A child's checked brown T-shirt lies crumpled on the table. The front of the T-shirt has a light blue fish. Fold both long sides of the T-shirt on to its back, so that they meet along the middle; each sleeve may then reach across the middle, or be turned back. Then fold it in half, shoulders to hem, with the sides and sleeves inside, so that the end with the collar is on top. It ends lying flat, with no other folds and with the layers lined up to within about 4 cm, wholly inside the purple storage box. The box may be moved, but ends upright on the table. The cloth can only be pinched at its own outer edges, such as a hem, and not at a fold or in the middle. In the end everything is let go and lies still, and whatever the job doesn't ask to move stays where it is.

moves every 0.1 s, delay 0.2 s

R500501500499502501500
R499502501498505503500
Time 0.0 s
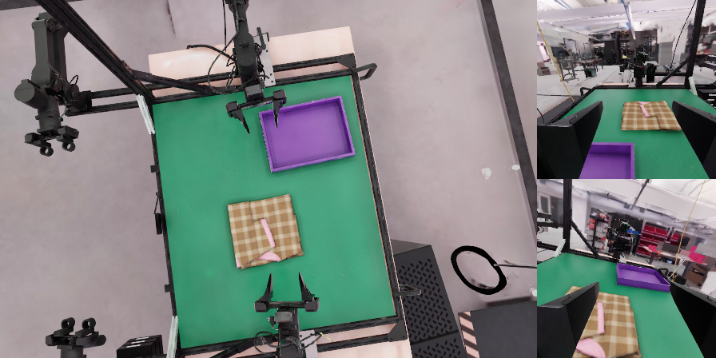C583 R506755212495503600597478506079 L491750314524498403403503476079

R499506502496510506491
R499509502495514508491
R498510502495516509487
R498510502494517509492
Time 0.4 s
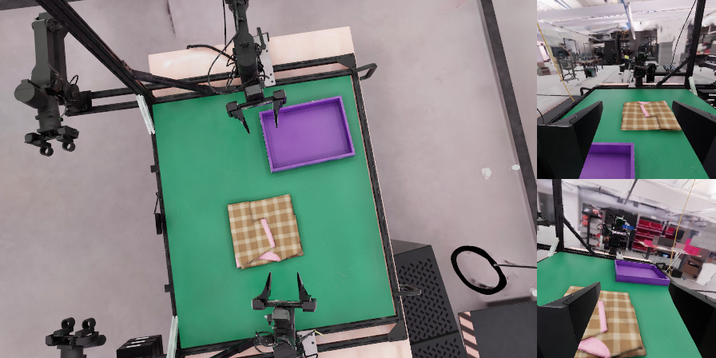C583 R506757213506508600599484495072 L491750314524498403403503476079

R497509502494517509488
R498509502494517510492
R498510502494517510488
R498511502494517509492
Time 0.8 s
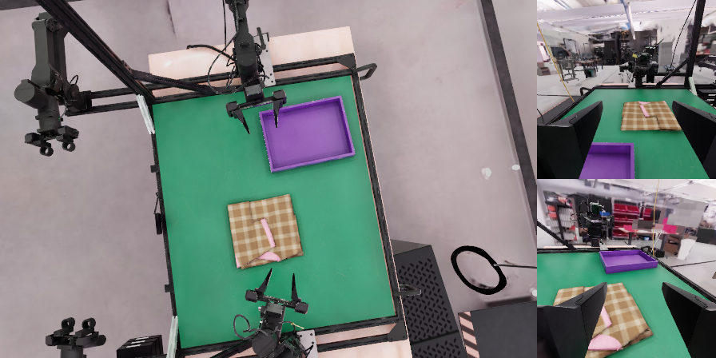C583 R505760213527517595596496473057 L491750314523498403403503476079

R497511502494516509488
R497510501494516509492
R497510501494516510488
R497510501494517510492
